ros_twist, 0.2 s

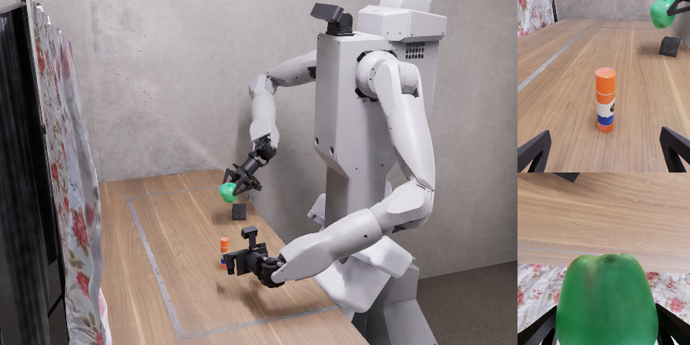R 453 -145 145, 75 20 -63, -28 96 -2, 73. L 545 261 97, 19 -97 -17, -98 -19 0, 88. Camera 981 1716 918, -31 -89 -34, -94 33 0

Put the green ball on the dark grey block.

right_twist: {linear: {x: -0.069, y: -0.061, z: -0.002}, angular: {x: 0.22, y: -0.37, z: 0.01}}
right_gripper: {position: 0.067}
left_twist: {linear: {x: 0.000, y: 0.000, z: 0.000}, angular: {x: 0.00, y: 0.00, z: 0.00}}
left_gripper: {position: 0.090}
